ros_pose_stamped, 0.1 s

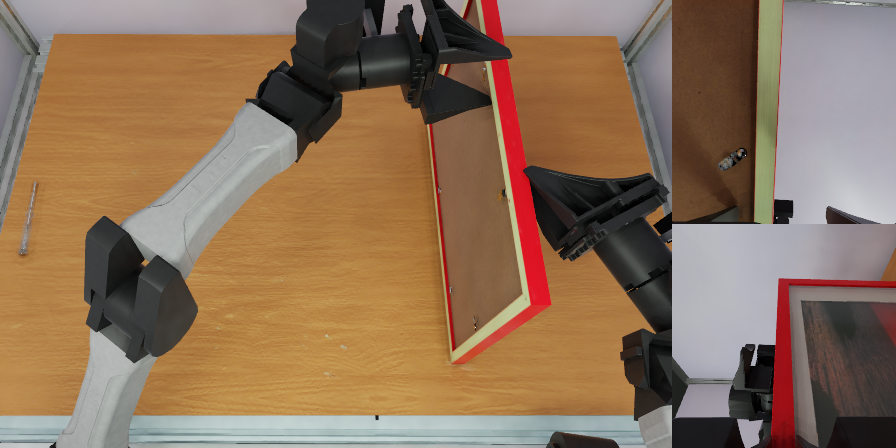R 293 -210 329, 89 46 0, 1 -1 -100, 18. L 412 -175 348, 18 -98 -2, 4 -1 100, 74. Camera 18 5 843, 40 -1 -92, 0 -100 2
right_pose: {position: {x: 0.2931, y: -0.2105, z: 0.3293}, orientation: {x: -0.605, y: 0.363, z: -0.370, w: 0.604}}
right_gripper: {position: 0.0178}
left_pose: {position: {x: 0.4121, y: -0.1752, z: 0.3476}, orientation: {x: 0.709, y: 0.077, z: 0.048, w: 0.699}}
left_gripper: {position: 0.0740}

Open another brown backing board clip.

right_pose: {position: {x: 0.2893, y: -0.2056, z: 0.3283}, orientation: {x: -0.612, y: 0.355, z: -0.358, w: 0.609}}
right_gripper: {position: 0.0000}
left_pose: {position: {x: 0.4247, y: -0.1721, z: 0.3478}, orientation: {x: 0.706, y: 0.095, z: 0.068, w: 0.698}}
left_gripper: {position: 0.0737}
